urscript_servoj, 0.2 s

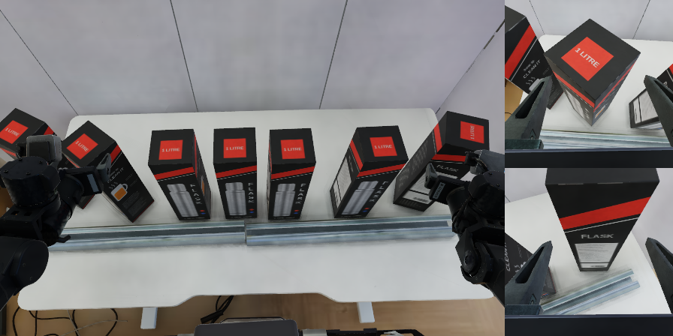R joints -13 83 -37 -17 -6 2, 339 -429 268, 84 -30 -45, -33 -94 2, 96. L joints -7 83 -54 -1 10 -6, 365 317 326, 89 8 -45, 8 -100 0, 96. Camera 21 -11 891, 49 0 -87, -3 -100 -1
servoj([-0.2201, 1.4469, -0.6465, -0.3021, -0.1014, 0.0407]) # right
rq_move(1) # right
servoj([-0.1149, 1.4435, -0.9499, -0.0133, 0.1711, -0.0969]) # left
rq_move(1) # left

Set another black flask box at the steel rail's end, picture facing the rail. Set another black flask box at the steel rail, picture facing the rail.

servoj([-0.2230, 1.4471, -0.7356, -0.1746, -0.0952, 0.0476]) # right
rq_move(0) # right
servoj([0.0528, 1.4048, -0.8240, -0.1336, -0.0970, 0.0367]) # left
rq_move(0) # left
